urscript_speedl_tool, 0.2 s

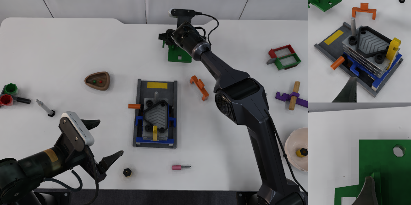R 102 777 583, 5 83 56, 100 -1 -8, 62. L -117 599 152, 64 58 50, 63 -3 -78, 93. Camera 858, 0 92 38, 100 0 0

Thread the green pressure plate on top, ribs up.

speedl(in_tool([0.016, -0.082, -0.205, 0.08, 0.06, 0.03]), a=5) # right
rq_move(203) # right
speedl(in_tool([0.000, 0.000, 0.000, 0.00, 0.00, 0.00]), a=5) # left
rq_move(15) # left
